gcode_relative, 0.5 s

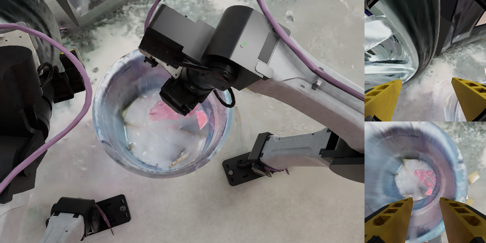R 167 -69 254, 25 15 -96, 56 -83 2, 49. L 273 168 296, 82 -2 -57, -2 -100 1, 94. Camera -34 6 796, 25 -9 -96, -31 -95 1

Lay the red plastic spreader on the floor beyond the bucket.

T1 G91 G1 X-10.3 Y10.6 Z-41.5 A-11.0 B6.9 C15.8 S49.6
